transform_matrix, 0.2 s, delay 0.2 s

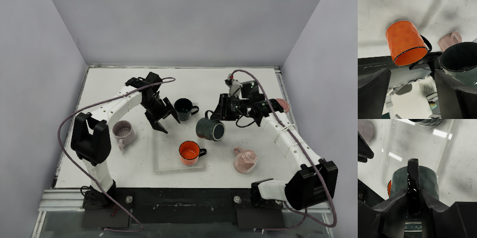R 286 -132 213, 44 61 -66, 32 -79 -52, 14. L 275 48 160, -6 -47 -88, 49 -78 39, 60. Camera -175 8 962, 51 1 -86, 0 -100 -1
right matrix: 0.839 0.323 0.439 0.286 -0.014 -0.793 0.609 -0.132 0.544 -0.517 -0.660 0.213; gripper: 0.014
left matrix: 0.867 0.495 -0.059 0.275 0.412 -0.779 -0.473 0.048 -0.280 0.386 -0.879 0.160; gripper: 0.060

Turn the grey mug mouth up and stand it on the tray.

right matrix: 0.648 0.558 0.519 0.301 -0.146 -0.578 0.803 -0.105 0.748 -0.596 -0.293 0.265; gripper: 0.000
left matrix: 0.751 0.625 -0.215 0.296 0.259 -0.579 -0.773 0.042 -0.608 0.525 -0.596 0.198; gripper: 0.061
